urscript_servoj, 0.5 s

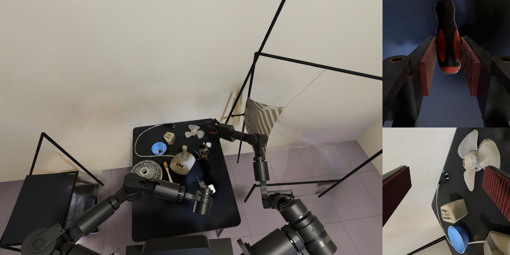R joints -70 81 119 -96 48 69 59, 726 -201 180, 68 51 -53, -44 -29 -85, 73. L joints 0 112 -6 -59 -62 82 -125, 346 -137 44, 34 -6 -94, 26 -95 15, 25. Camera -98 -31 1234, 62 -4 -79, -7 -100 0
servoj([-1.2302, 1.4190, 2.0691, -1.6817, 0.8454, 1.2036, 1.0232]) # right
rq_move(37) # right
servoj([0.0025, 1.9554, -0.1060, -1.0314, -1.0874, 1.4237, -2.1832]) # left
rq_move(182) # left

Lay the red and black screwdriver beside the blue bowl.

rq_move(35) # right
servoj([-0.0067, 1.5549, -0.1539, -1.4634, -1.0958, 1.4663, -2.0411]) # left
rq_move(199) # left
